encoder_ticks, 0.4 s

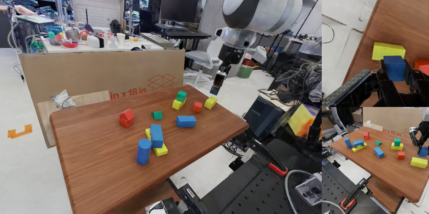R joints -20 35 0 -110 3 146 -49, 586 -221 80, 1 0 -100, -45 89 0, 29. Camera 278 298 333, 63 -53 -57, -54 -82 17
1820,2443,2043,795,2079,3707,1488,29

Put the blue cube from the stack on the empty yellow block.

1816,2467,2043,798,2080,3728,1483,0
